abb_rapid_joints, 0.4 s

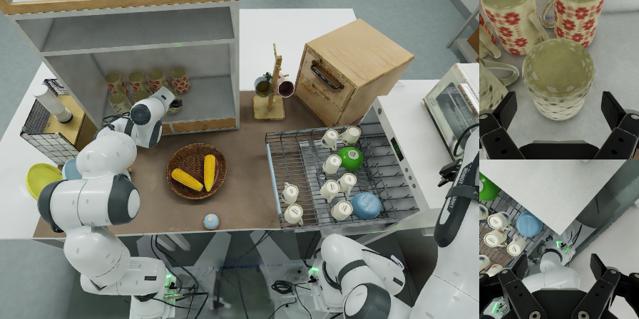R joints -34 -46 -10 -115 -9 69 4, 137 -585 431, -1 0 -100, -73 -68 1, 88. L joints -6 10 0 -123 13 182 -15, 730 309 190, 75 -3 -66, -5 -100 0, 88. Camera -89 18 1090, 49 -2 -87, -5 -100 0
T_ROB_R: MoveAbsJ [-33.8,-46.4,-10.5,-115.3,-8.8,68.7,3.8], vmax, fine, tool0;
T_ROB_R: g_MoveTo 87.9;
T_ROB_L: MoveAbsJ [-5.7,10.5,-0.5,-122.7,13.4,182.0,-15.2], vmax, fine, tool0;
T_ROB_L: g_MoveTo 88.0;

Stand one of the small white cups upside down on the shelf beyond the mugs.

T_ROB_R: g_MoveTo 88.0;
T_ROB_L: MoveAbsJ [-6.7,-4.5,-3.1,-138.2,5.6,183.6,-8.2], vmax, fine, tool0;
